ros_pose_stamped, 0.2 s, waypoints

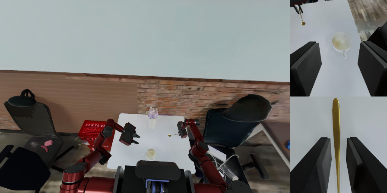R 552 -323 15, 8 -4 -100, -98 -21 -7, 17. L 344 117 281, -12 -70 -71, -99 17 0, 41. Camera -52 46 1213, 69 2 -72, 5 -100 1
right_pose: {position: {x: 0.5520, y: -0.3230, z: 0.0146}, orientation: {x: -0.777, y: 0.628, z: -0.042, w: 0.011}}
right_gripper: {position: 0.0165}
left_pose: {position: {x: 0.3437, y: 0.1174, z: 0.2809}, orientation: {x: 0.595, y: -0.707, z: 0.245, w: 0.293}}
left_gripper: {position: 0.0412}

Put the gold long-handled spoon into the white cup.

right_pose: {position: {x: 0.5500, y: -0.3231, z: 0.0146}, orientation: {x: -0.777, y: 0.629, z: -0.041, w: 0.009}}
right_gripper: {position: 0.0000}
left_pose: {position: {x: 0.3446, y: 0.1176, z: 0.2809}, orientation: {x: 0.591, y: -0.711, z: 0.240, w: 0.295}}
left_gripper: {position: 0.0404}
